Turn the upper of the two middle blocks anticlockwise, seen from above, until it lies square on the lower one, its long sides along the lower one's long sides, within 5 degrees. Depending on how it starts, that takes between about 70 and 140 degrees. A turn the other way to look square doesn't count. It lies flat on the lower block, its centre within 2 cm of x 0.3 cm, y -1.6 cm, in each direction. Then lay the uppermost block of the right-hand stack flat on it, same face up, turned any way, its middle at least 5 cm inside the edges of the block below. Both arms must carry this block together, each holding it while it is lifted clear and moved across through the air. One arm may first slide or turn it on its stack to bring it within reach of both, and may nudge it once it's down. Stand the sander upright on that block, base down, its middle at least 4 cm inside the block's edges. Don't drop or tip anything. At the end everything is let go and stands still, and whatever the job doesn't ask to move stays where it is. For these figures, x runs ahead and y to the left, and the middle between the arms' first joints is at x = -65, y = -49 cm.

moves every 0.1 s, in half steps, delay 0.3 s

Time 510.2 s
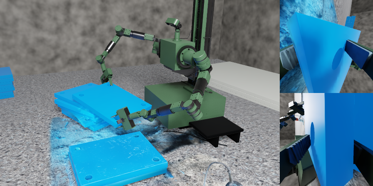C520 R430682778532564430449574544066e450569856 L453706651429549551461413529079e570640572

R499494496 L497490503
R499494496 L497490503
R498496495 L497490503
R498496495 L497490503
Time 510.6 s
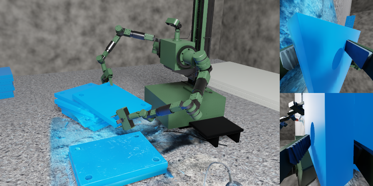C520 R431682778531564429449574544066e450569857 L452706651430548552461413529079e569640572

R499496496 L499490504
R499494496 L499490504
R499494496 L497492503
R499496496 L497492503
R499496496 L499490504
R498496495 L498490506
R498496495 L497492503
R499494496 L497490503
R499494496 L499490504
R499494496 L499490504
R498496495 L497490503
R498494495 L496490505
R498494493 L496488505
R498492493 L496488505
R498492493 L496486505
R498492493 L496484505
R498492493 L498484506
R500490494 L498484506
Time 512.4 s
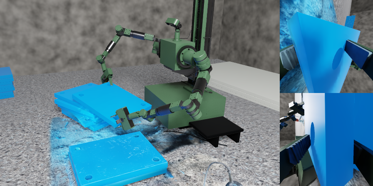C520 R431682778531563429450574545066e450568857 L452706651430549552461413530079e569639572

R499490496 L498484506
R498490495 L498484506
R498490495 L498486506
R498492495 L498486506
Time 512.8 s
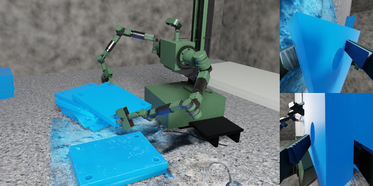C520 R431681778531563429450574545066e451568857 L452705651430549551461413530079e569639571

R498490495 L498484506
R499492496 L498484506
R500492494 L498484506
R499492496 L498488506
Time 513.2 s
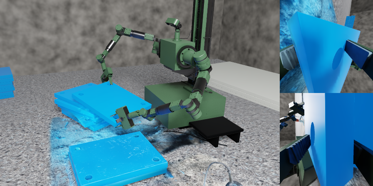C520 R431680778531563429450574545066e451567857 L452704651430549552461413530079e569638571

R498494495 L498488506
R498494495 L497488508
R499494496 L498490506
R499496496 L498490506
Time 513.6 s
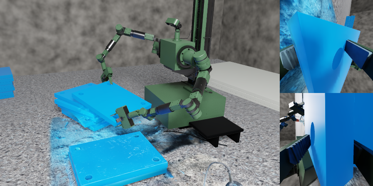C520 R430679778531563429450574545066e451567857 L452703651430549551461413530079e569637571

R499496496 L498488506
R499496496 L500488506
R500496494 L498488506
R500494494 L498490506
R498494495 L497488508
R498496495 L498490506
R499496496 L498490506
R499496496 L498488506
R498496495 L498490506
R498494495 L498490506
R500494494 L498488506
R498496493497498501490 L502488505
R495496492497496501490 L505488504503498499490
R498496489 L504488501
R500494487 L503488499
R504494484 L504488495
R504496482 L505486493
R507496481 L504486489
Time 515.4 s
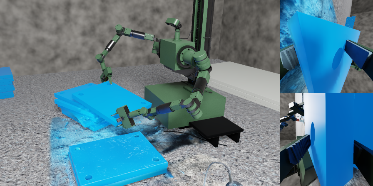C520 R430679777532563429450574544066e450567856 L453703650429550550460413530079e570637570

R508494479 L504486489
R508494479497500501490 L506486489
R508494479496498499490 L506486489503500499490
R508496479 L506484489e502476488
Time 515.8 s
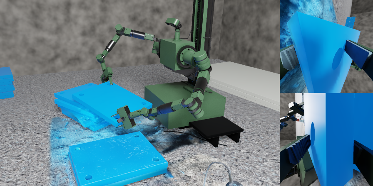C520 R432679774532563429450574544066e450567855 L454703647429550550460413530079e572635568

R508496477 L505484487
R508494477 L505486487503502499490
R508494479 L507486488
R508494479497500501490 L505484487
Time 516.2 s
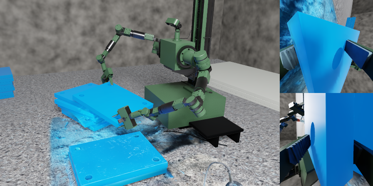C520 R433679771532562429451575544066e450567853 L456702644430550550459414530079e573632566

R508494479 L505484487
R508494479496500499490 L507486488
R508494479 L506486489503500499490
R508496477 L505486487
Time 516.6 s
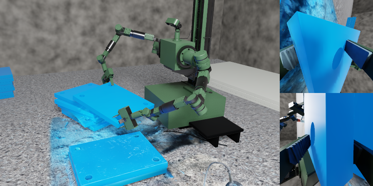C520 R435679768532562429451576544066e449566852 L458701640431551551459414530079e574629565

R508496477 L505486487
R500500500500500500490 L500500500500500500490
R500500500500500500490 L500500500500500500490
R505476498495498496483 L477464511504500506483
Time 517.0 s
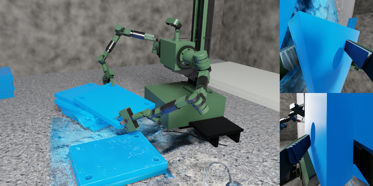C520 R436680765532562429452576545066e449567851 L461704638432553550455416529078e575627564

R508480496495500496483 L485480507501500503483
R503492499496500499483 L495490507502500501483
R501474496492500497491 L497494503502500501491
R496494505496500499491 L499498504502500501491
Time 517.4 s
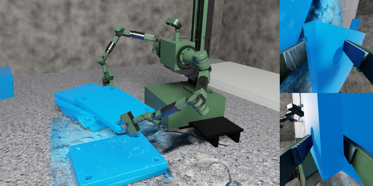C520 R435684767532565431452574548057e448568850 L462710636433556548453417531072e575630565

R500500500498500499491 L499496502502500501491
R496498505 L481476517504500506490
R493500506499500502483 L463448531505502510483
R497502503499500502491 L484482515503500503491
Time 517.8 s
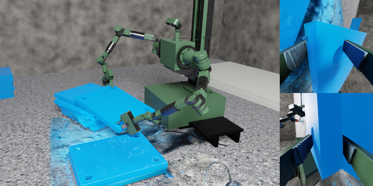C520 R434683768532563430453575546054e449568851 L463712637434557548452418531069e575630565

R497502501500500500483 L483478513506498502483
R496502501499498502491 L493484512504500499483
R498500499499498504491 L498488510504500499483
R498500499501498504491 L496486511504500499483
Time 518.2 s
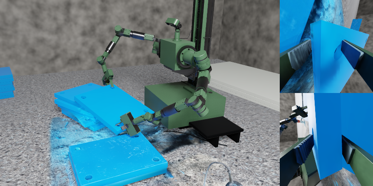C520 R435682769533562429455576546052e449569852 L461712636432557547453418532063e575632566

L497488509504500499491
L496486511504500501491
L496486511504500501491
L498486512
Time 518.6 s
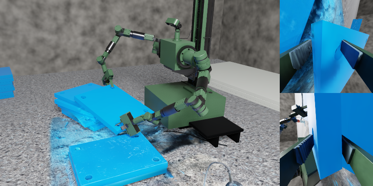C520 R435682769533563429454576546053e449568852 L461712636432557547452418532061e575631566

L498488510
L498490510
L498490510
L499490508
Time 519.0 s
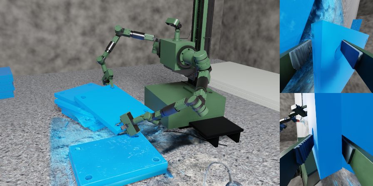C520 R435682769533563430454576546053e449568852 L461712636432557546452418532061e575632566

L497490508
L498488510
L498488510506500500490
L498490510
R498502499499500502514 L498490510
R498502499499500502512 L498488510
L498488512
L498488512
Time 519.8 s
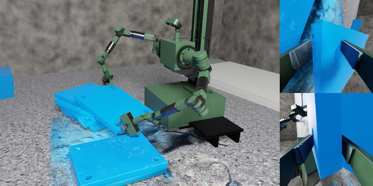C520 R434682769533563429452575545060e449568852 L461712636432557546452418532061e575632566

L500490511
L498490510
R497492509 L498488512
R491484518 L498488512
R491482520 L498490510
R491482520 L500490511
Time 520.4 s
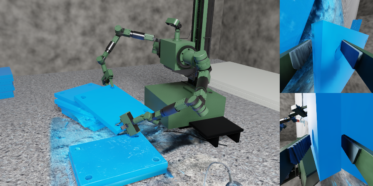C520 R434681769532563429452575545065e449568852 L461712636432557546452418532061e575632566

R493486514 L500488511
R491486514500500500491 L498488510
R487484517500500500491 L498488512
R487482519500500500493 L500490513
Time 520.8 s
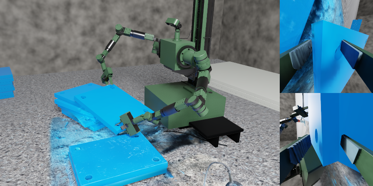C520 R432678772532563429452575545065e450566854 L461712636432557546452418532061e575632566

R487484517500500500495 L498490510
R482486508497500497483 L498490510
R476488502496500494483 L500490513
R475492499496502494492 L500490513
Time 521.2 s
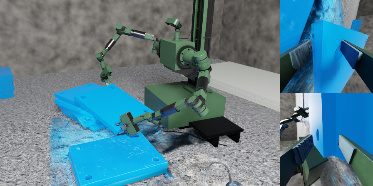C520 R429674776532563429452575545054e451565855 L461712636432557546452418532061e575632566

R482494498 L498490510
R483498494497500497483 L498490510
R479498488496500494491 L498488512
R477498487494500493491 L498488510
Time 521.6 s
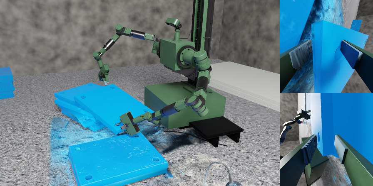C520 R425672776533560427455578544038e450567855 L461712636432557546452418532061e575632566

R477498487496500494491 L500490511
R484500490498500495495 L500490513
R483500487496500494486 L498490512
R480500486496500494491 L498490510
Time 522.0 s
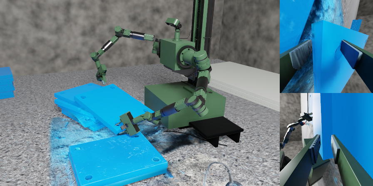C520 R419671774535556425458581541020e448572852 L461712636432557546452418532060e575632566

R478502484496500494496 L500490511
R478500484496500494500 L500488513
R487502489 L498488512
R488504487497500497496 L498490510
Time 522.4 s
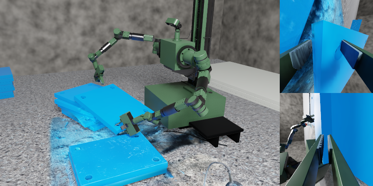C520 R415671772537553424461583539007e446576849 L461712636432557546452418532060e575632566

R483504481496502494500 L500490511
R485506477496502494500 L500490511
R485506477495500496500 L498490510
R488504485 L500490511
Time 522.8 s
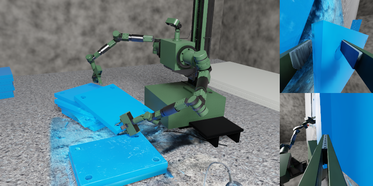C520 R411671768539549422465586537000e444582845 L461712636432557546452418532060e575632566

R493506485498500495500 L500490511
R490508479498500495500 L500490513
R491510478497500497500 L500490513
R492508480497500497500 L498490510
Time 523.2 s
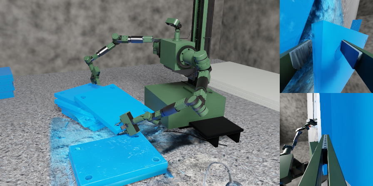C520 R408672765540546421467588535000e443588841 L461712636432557546452418532060e575632566

R492506482498500495500 L498490510
R494504487 L498490510
R498506487 L500490511
R498506487 L500490511
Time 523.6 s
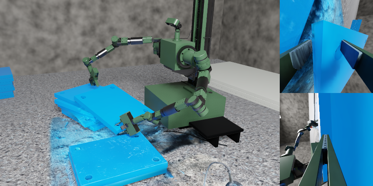C520 R406673761541544420469589533000e442592837 L461712636432557546452418532060e575632566

R500506487498500499500 L498490510
R500504489 L500490511
R500504489 L500490511
R500504489 L498490510
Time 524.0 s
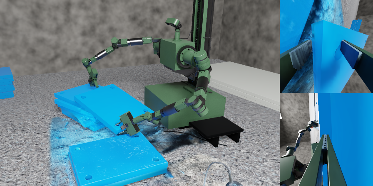C520 R406675758541543420470590533000e442595834 L461712636432557546452418532060e575632566

R499504491499500497500 L498490512
R499504491 L500490513
R501504492 L500490511
R501504492 L498492510
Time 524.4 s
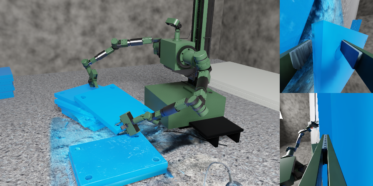C520 R405675756541542419471590532000e442597832 L461712636432557546452418532060e575632566

R498504493 L498492510
R502504494 L500490511
R505502493 L500490511
R507502494 L498490510
